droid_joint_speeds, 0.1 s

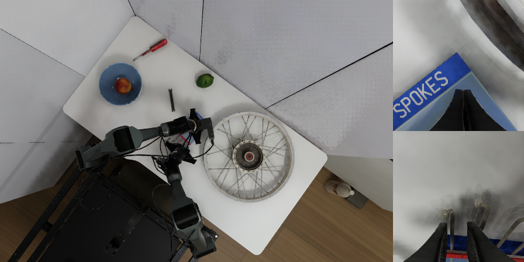R joints 56 125 -69 -38 33 -94, 278 4 19, 37 0 -93, -4 100 -2, 15. L joints -37 132 -89 -7 30 13, 408 2 30, 25 -25 -93, -70 -71 0, 0. Camera 319 -30 1371, 4 3 -100, 60 -80 0

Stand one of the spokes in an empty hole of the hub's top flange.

[-0.01, 0.01, -0.01, 0.00, 0.00, -0.01, 0.85, 0.00, -0.02, 0.04, -0.02, -0.03, 0.04, 1.00]
